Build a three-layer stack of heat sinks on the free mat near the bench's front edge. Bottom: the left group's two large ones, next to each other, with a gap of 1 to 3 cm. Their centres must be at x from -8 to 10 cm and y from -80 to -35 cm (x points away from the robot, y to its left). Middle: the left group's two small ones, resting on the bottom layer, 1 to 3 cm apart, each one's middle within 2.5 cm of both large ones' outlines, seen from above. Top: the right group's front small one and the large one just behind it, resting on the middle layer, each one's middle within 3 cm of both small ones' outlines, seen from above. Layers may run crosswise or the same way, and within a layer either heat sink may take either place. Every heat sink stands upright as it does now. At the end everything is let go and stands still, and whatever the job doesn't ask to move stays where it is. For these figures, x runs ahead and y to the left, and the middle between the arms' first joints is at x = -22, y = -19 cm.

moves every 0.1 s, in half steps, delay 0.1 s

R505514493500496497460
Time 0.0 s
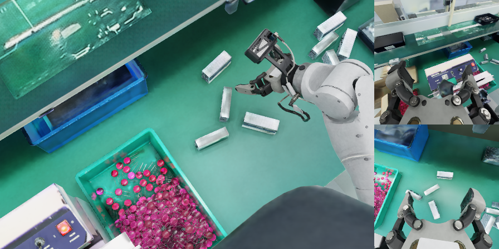C572 R536713356437561548561501579121e604702258 L391640221475526593597500526121e454684144

R509526487498492496460
R525558468494484488460
R537580455491476481460
R544600448489472478470
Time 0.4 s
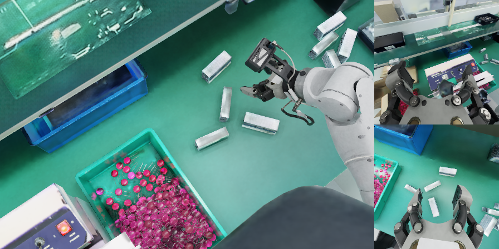C572 R539720352436565541554500584072e607701256 L391640221475526593597500526121e454684144

R544606448489470478484
R544602445489470478500
R544594445491472479500e560468508
R532570461493480485500e556468515
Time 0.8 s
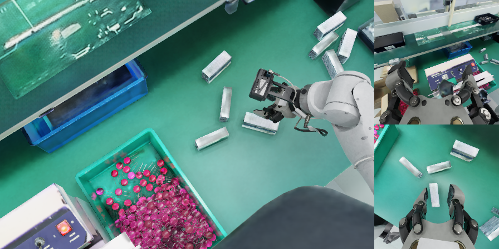C572 R546739341440576523535499594049e616698255 L391640221475526593597500526121e454684144

R526552474495486487500
R512524489497494493500
R505508496e513492506
Re511492505
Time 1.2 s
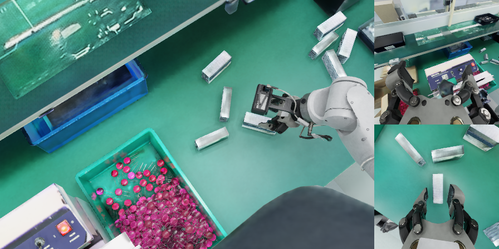C572 R550747337443581517527500596049e622694257 L391640221475526593597500526121e454684144

R504504498
R502504497
hold
hold
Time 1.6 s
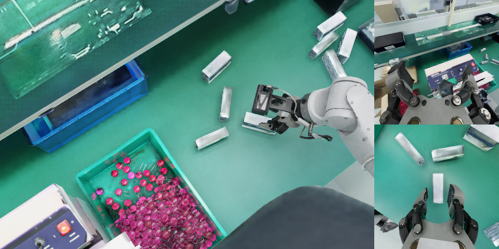C572 R550747337443581516527500596049e623693257 L391640221475526593597500526121e454684144

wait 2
R502516501
R502530501
R501546498e509492511
R498552499e513488516
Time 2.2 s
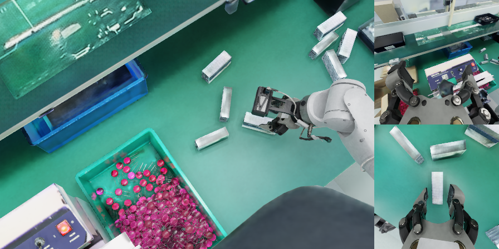C572 R550752337442580517528500596049e623693258 L391640221475526593597500526121e454684144

R505550496
R502542497
R499522502
R497512500e513488516
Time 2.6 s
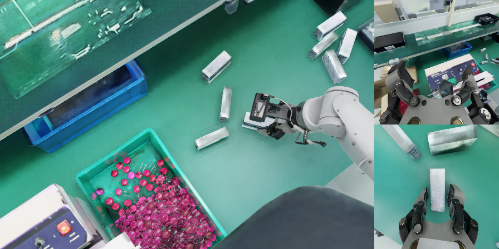C572 R551761337444581516527500596049e624692260 L391640221475526593597500526121e454684144

R497504500499500502468e518484520
R503504500500498497468
R503502500501500498479
R500500500500500500483
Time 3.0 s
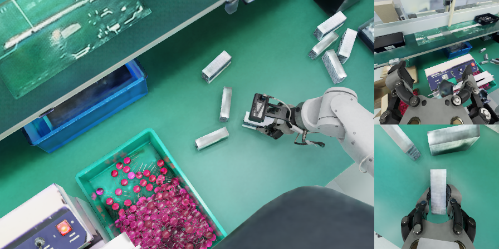C572 R550761337443581516527500596035e626690261 L391640221475526593597500526121e454684144

R506488499500506500483e515488503
R509476501500510500483e521486495
R524460500501532498490
R537452504500554500490
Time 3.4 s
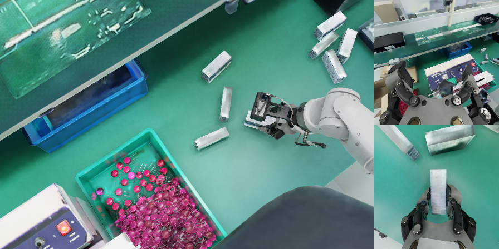C572 R552759338445581521535500594035e628689259 L391640221475526593597500526121e454684144

R545466495500568503490
R551482494500576503490
R553494491498578503490
R551496494499580504490
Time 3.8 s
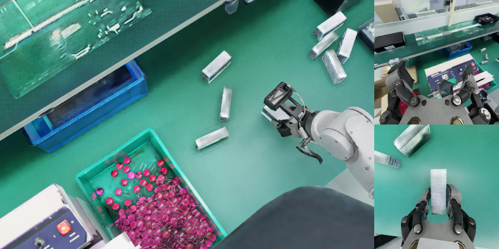C572 R563753339463581545576499565035e626691244 L391640221475526593597500526121e454684144

R551498497500580503490
R548500495500580503490
R541502497500572503490
R533504499501564506490
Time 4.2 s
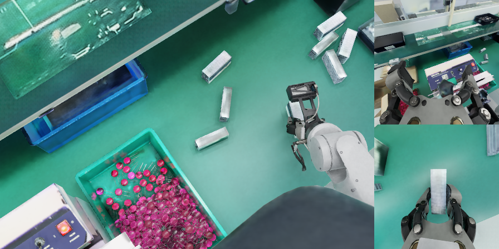C572 R576754339494581558599498513035e614696231 L391640221475526593597500526121e454684144

R519502501502540504490
R507504500500522503490
R502500501499508502490
hold
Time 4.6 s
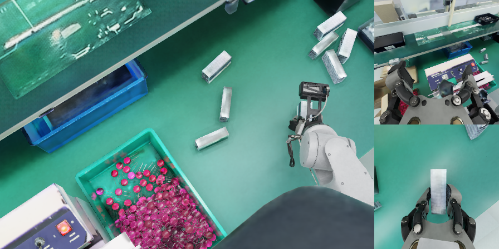C572 R580755338508581558599499487035e606699229 L391640221475526593597500526121e454684144

hold
R500496503
R500496503
R500496503
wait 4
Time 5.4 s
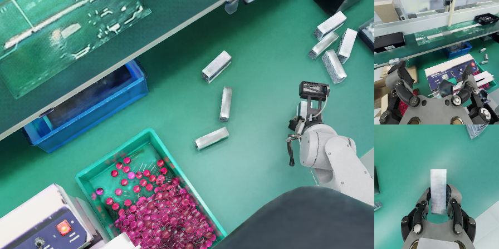C572 R580755338508581558599500487035e605699229 L391640221475526593597500526121e454684144

R499510502
R497522500
R498532499500502500490
R495534497
R495526497
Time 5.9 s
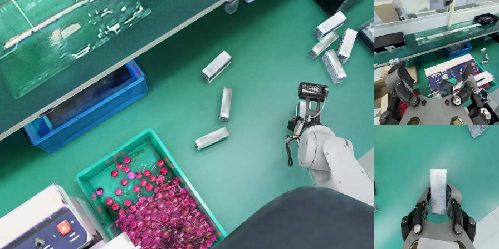C572 R580759339508580559599500486035e604700229 L391640221475526593597500526121e454684144

R498518496
R500508497500500500514
R500506497500500500508
R500504497500500500506
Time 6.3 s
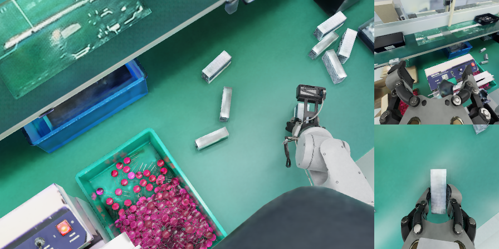C572 R580760339508580559599500486040e604700229 L391640221475526593597500526121e454684144

R499506494
R499492494
R499480494
R500458500
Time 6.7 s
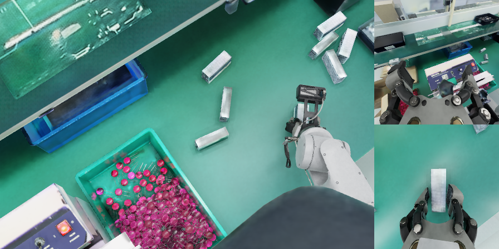C572 R580759339508581559599500486043e604700229 L391640221475526593597500526121e454684144

R500446500
R497456505500498500540
R491474509498494499540
R465490529497484498540
